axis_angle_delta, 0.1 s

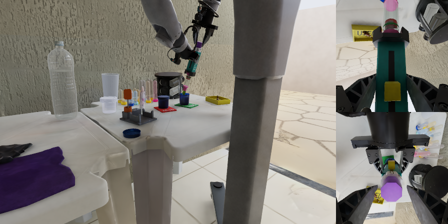R 380 -145 319, 30 8 -95, 95 6 31, 47. L 404 -143 238, 23 -86 -46, 95 9 30, 40. Camera -316 613 254, 75 -61 -27, -63 -78 -1

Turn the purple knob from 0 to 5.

right position: -0.1 0.0 0.0; gripper: 4.8
left position: 0.0 -0.1 0.1; rotation: -0.97 -0.21 -0.16 0.1; gripper: 0.0
